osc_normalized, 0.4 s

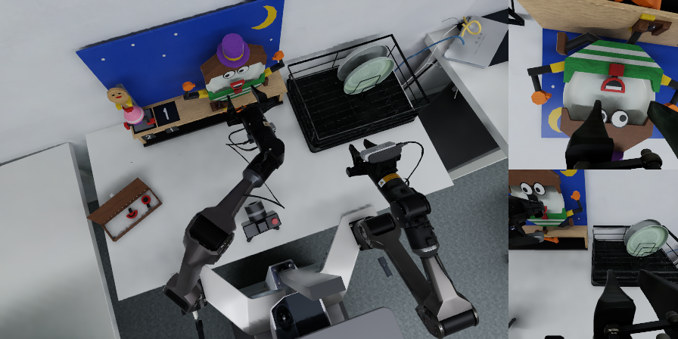R 217 -291 269, 88 1 -47, 2 -100 2, 35. L 467 -33 269, 96 8 -25, -10 99 -7, 67. Camera 23 72 1080, 26 -8 -96, -32 -95 0

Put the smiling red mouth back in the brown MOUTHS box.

[0.000, 0.000, 0.000, 0.000, 0.000, 0.000, 0.32, 0.022, -0.028, -0.003, 0.076, 0.005, -0.035, -0.32]
